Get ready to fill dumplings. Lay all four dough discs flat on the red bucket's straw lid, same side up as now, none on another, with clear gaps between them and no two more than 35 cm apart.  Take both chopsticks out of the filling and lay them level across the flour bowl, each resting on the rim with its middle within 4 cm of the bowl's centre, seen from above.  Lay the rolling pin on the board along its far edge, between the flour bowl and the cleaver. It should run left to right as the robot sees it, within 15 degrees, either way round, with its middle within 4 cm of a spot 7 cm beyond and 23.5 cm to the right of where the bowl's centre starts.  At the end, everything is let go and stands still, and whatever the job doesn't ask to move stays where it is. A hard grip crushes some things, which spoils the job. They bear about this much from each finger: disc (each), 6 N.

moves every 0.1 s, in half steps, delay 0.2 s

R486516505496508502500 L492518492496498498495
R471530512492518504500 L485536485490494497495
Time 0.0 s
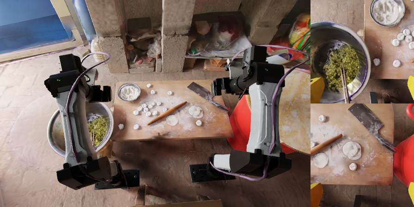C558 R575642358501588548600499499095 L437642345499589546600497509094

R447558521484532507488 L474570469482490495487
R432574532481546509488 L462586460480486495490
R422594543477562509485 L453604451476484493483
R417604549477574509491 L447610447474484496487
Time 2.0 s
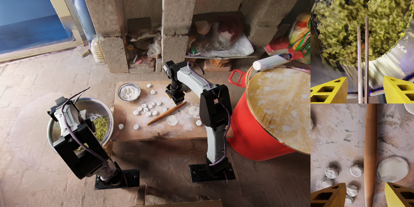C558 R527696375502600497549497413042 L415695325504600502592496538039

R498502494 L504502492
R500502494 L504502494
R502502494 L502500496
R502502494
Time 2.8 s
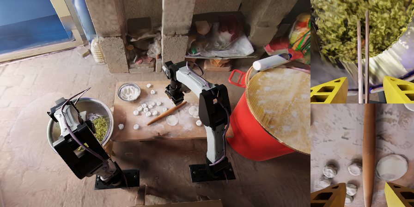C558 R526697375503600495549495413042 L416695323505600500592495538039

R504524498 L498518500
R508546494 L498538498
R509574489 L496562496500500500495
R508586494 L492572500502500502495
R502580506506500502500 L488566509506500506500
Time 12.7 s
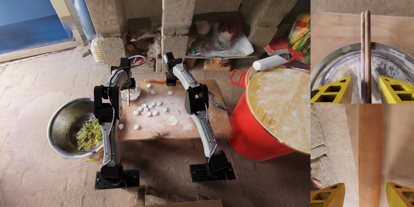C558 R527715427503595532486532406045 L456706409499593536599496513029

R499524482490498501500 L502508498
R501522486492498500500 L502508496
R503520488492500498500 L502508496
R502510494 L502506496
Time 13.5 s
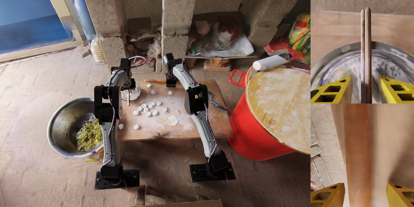C558 R526718425502596527486527405045 L456708409499593536599496514029

hold
R500488504504500500500 L500490500
R500476504506500502500 L500480500
R498450508510500503500 L500460498
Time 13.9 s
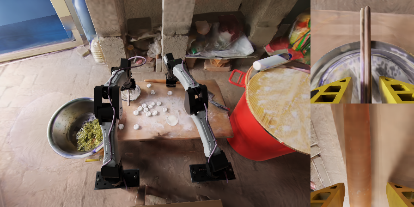C558 R526718425502596527486527405045 L456708409499593536599496513029

R497424510516500505500 L500440498
R496390494520488501508 L493406484508502502506
R497358478524476497508 L488382469514504501506
R493346448527450488509 L476366429522510501508
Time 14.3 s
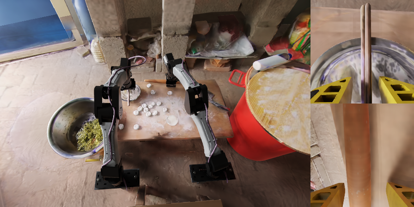C558 R527717424503596526487526404049 L456706408499594534599496514031

R490352430529430482505 L466354404530516500505
R486386407525418475507 L456358392536518502507
R480416401522410471500 L454364405540520504505
R480446401520408469506 L463382418540522504506
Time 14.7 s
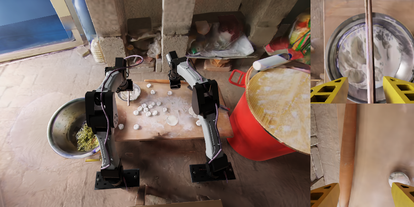C558 R530701410502595530513529405059 L452691392502592540599494509040

R486460405520410467500 L472394426536522504500
R489468413522410467507 L476410437532520504505
R491470416522410467505 L481420445528518502500
R491480416522408467507 L488434459522516503500
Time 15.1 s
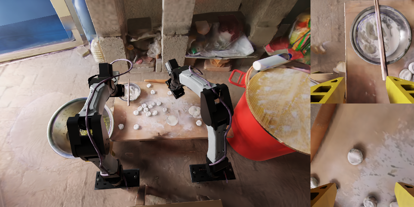C558 R528700392503595530555524420066 L446677377504585553600493502047

R491488412522408467505 L492444466518516503500
R491500410520408467507 L497458480514512503500
R491506410520410469500 L501470486510510503500
R492506424520418473505 L503476490508506502500
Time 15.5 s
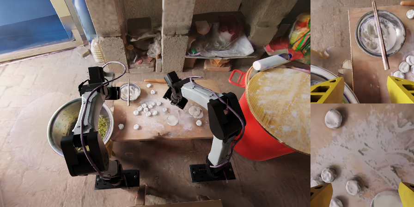C558 R528702375503595532587513453075 L443671372507580559600494497048

R492506434521428477500 L502478494508506502500
R489498457521442483500 L500476494508504502500
R490494471519454489500 L500474494508504504500
R490486493520470495500 L500476496508502504500
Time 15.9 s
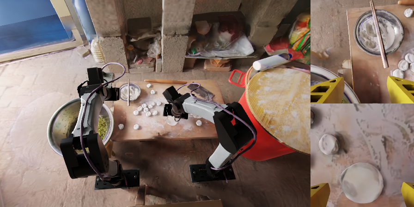C558 R527708361503594534599500489079 L444671371508580559600493495048

R492480504518482499500 L500484498
R493476510516490501500 L500494500
R493476510514494503500
R492476508514496503500
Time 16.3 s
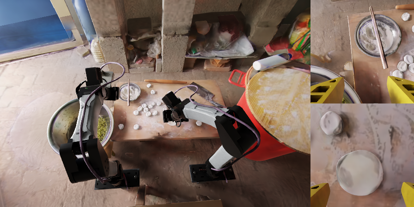C558 R526709359503593536600497500079 L444668370508578562600495494048

R492476508514496503500
R494480506512496503500
R498490504506498502500
hold
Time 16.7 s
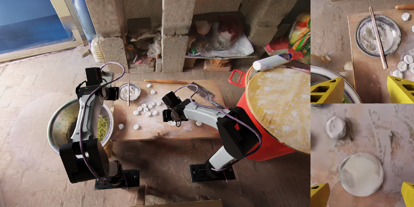C558 R525706360501591541600498501079 L444668370508578562600495494048

hold
hold
R500504498
hold
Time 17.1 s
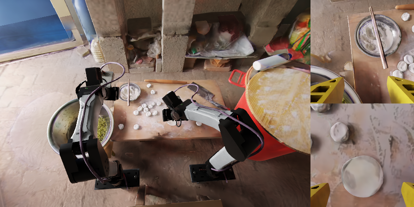C558 R525705361501591542600498502079 L444668370508578562600495494048

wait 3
R496528498500504500500
R492552498500508500500
R492568498498508500500
R494566502500508502500
R492544508504508504500
R491528513506506506500
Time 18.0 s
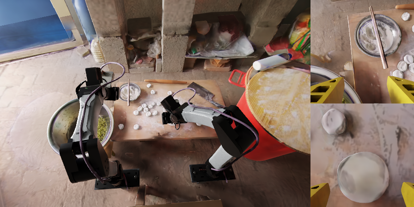C558 R525715359503592539600496501079 L444668370508578562600495494048

R491514513506504506500
R496508508
R500508504
R502508502
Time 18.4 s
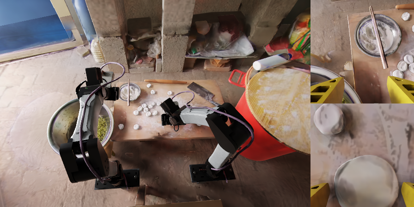C558 R524717360501591542600499500079 L444668370508578562600495494048

R502508500
R502508500
R504508498
R504508498
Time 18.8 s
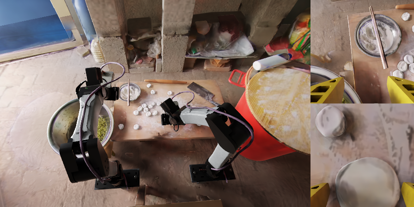C558 R524717361501590543600499499079 L444668370508578562600495494048

R504506496
R504508494
R504506494
R502508494
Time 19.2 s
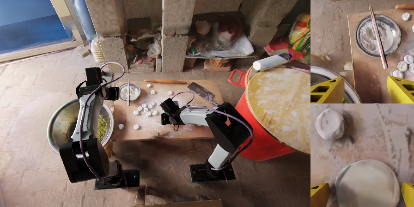C558 R524717361502590544600499498079 L444668370508578562600495494048

R502506494
R502504494
R502502494
R502502494496500498488
R502502494496500498488
R502502494496500498493
R502502492
R502502492
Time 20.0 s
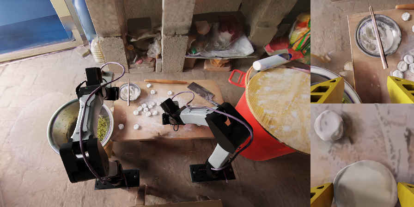C558 R524717361502590544600499498069 L444668370508578562600495494048

R502502492
R500494496498498500500
R498486500500498502500
R494468504506498506500
R492452508511498509500
R489434513517498513500
R483418521523498517500
R483428525523500515500
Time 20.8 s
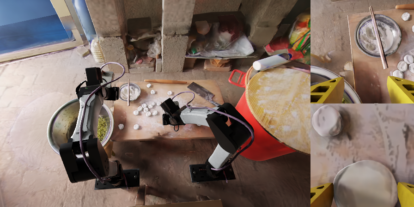C558 R524716360502590543600499498069 L444668370508578562600495494048

R485446523519500511500
R487460521517500509500
R487464521517500509500
R485462523517500509500
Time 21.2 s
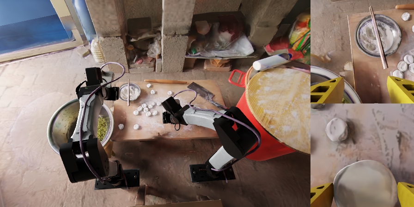C558 R524711360500589545600502498069 L444668370508578562600495494048

R485462523517500509500
R485464523517500509500
R487472519512500507500
R493482514508500504500
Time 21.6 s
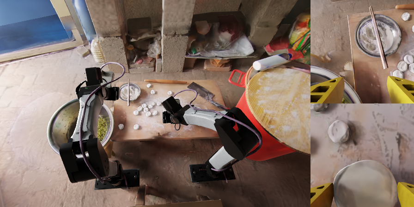C558 R523709361497588548600504498069 L444668370508578562600495494048

R496492508
R498496506
R498496504
R498496504
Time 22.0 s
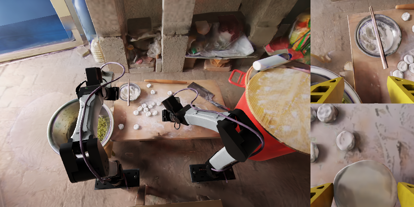C558 R523707362496586551600506498069 L444668370508578562600495494048

R498496502
R498496502
hold
hold
hold
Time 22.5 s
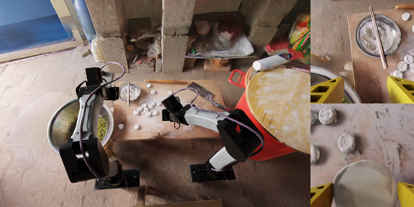C558 R522706363496586552600506498069 L444668370508578562600495494048

hold
R518484493500504498500
R535466488498510498500
R565434480498520498500
R589412473496528498500
R614400465494538496500
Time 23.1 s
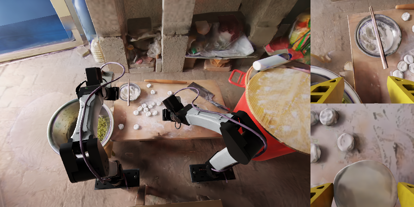C558 R525701362496585552600507496069 L444668370508578562600495494048

R628398454490542495500
R633404446484542493500
R637408440480542493500
R634412436478542493500
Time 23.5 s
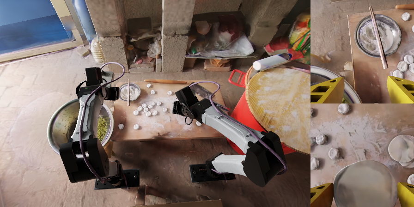C558 R542680359504583556597510478069 L444668370508578562600495494048

R630414432478540493500
R626414430478540495500
R622416431478538495500
R624424429476536497500
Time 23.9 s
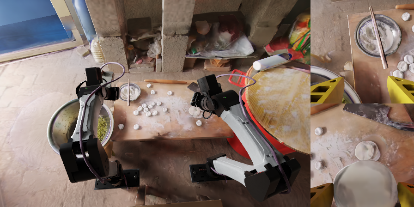C558 R563660354518584552588509454069 L444668370508578562600495494048

R624434429476532499500
R630456428474532504500
R630474432474528506500
R631494438476524507500
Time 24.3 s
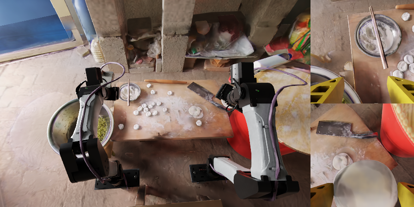C558 R588643344533584543573507432069 L444668370508578562600495494048

R629504446481520509500
R628516454485518511500
R630522462491516511500
R622528471494514508500
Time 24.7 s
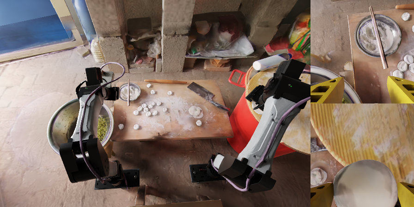C558 R614640331542587526553500415069 L444668370508578562600495494048

R617526479498512506500
R590536493500506506500
R566544500502502506500
R535548508502498506500
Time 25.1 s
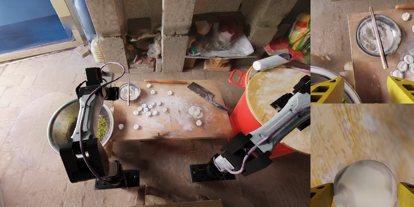C558 R634644323542590515541496409069 L444668370508578562600495494048

R517552509502496508500
R509548512503496510500
R507540510504498508500
R505530510504498506514
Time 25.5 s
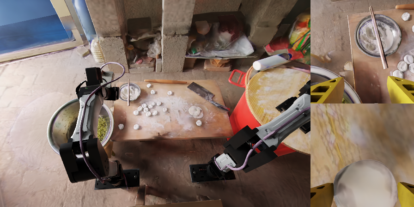C558 R638650323541590514541496409069 L444668370508578562600495494048

R502524508504498506514
R500516506504498506509
R498516506504498506500
R496516504504498506500
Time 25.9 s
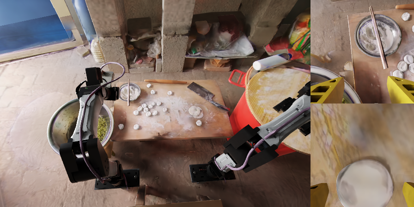C558 R639651324541590515541496409082 L444668370508578562600495494048

R496516504504498506500
R496514504502498506500
R496506504
R498504502
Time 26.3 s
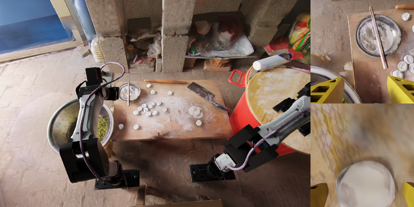C558 R638653324539591516542498409082 L444668370508578562600495494048

hold
hold
hold
hold
